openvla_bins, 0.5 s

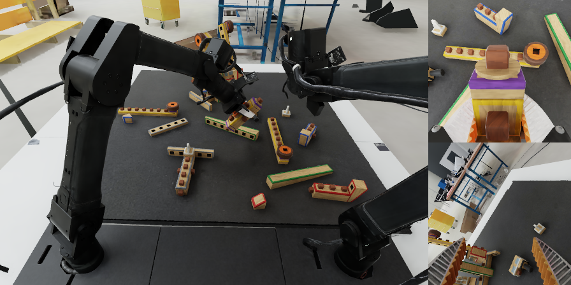R 248 -198 637, 36 -38 85, 51 85 16, 63. L 105 -101 712, 72 40 56, 14 71 -69, 31. Camera 557, 1 -77 -64

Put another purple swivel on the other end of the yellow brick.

127 128 128 128 128 128 179 121 165 128 88 73 139 54
